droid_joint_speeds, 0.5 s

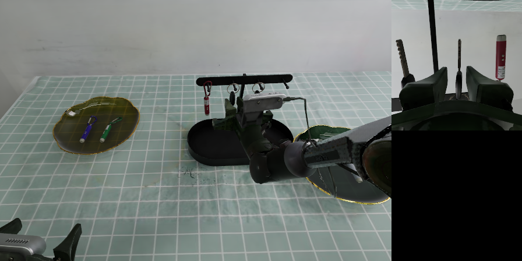R joints 33 122 -59 24 -57 -11, 496 -70 131, 98 21 -6, -21 98 1, 25. L joints -6 1 1 -2 24 2, 172 280 124, 93 -7 -36, 9 100 3, 100. Camera 8 23 527, 70 1 -71, 0 -100 -1

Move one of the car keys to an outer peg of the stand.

[0.00, 0.00, 0.00, 0.00, 0.00, 0.00, 0.99, 0.01, 0.70, -0.33, 0.00, 0.01, 0.00, 0.56]
